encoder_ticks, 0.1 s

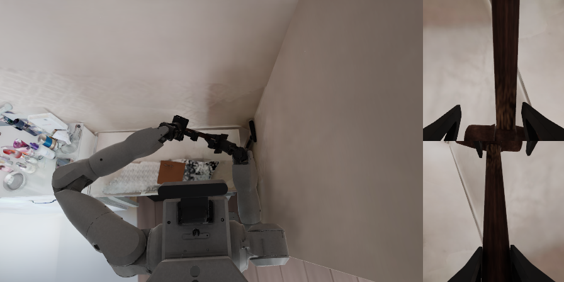R joints 7 -5 4 124 31 -10 63, 497 -42 229, 57 75 -33, 78 -38 50, 27. L joints 61 50 -69 -123 -26 41 69, 537 77 278, 49 -21 -85, -76 38 -53, 59. Camera 42 -43 1343, 36 -1 -93, -4 -100 0
2131,1996,2095,3456,2403,1929,2762,27,2740,2622,1262,654,1755,2513,2835,59

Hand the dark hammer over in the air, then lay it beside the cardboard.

2133,1998,2095,3459,2405,1934,2752,0,2739,2649,1287,614,1762,2524,2880,60
